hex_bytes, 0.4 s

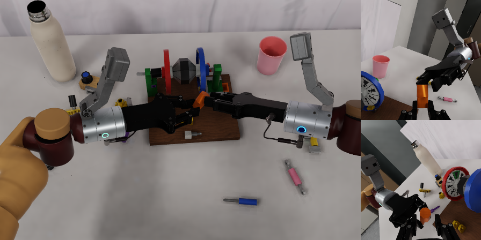R 60 612 409, -93 18 33, 37 61 70, 30. L 25 633 404, 94 16 29, 32 -24 -92, 17. Camera 774, 0 86 51, 100 0 0

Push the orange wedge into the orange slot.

8097FB8637ED7EC7F4FFF800800800800800800FFF
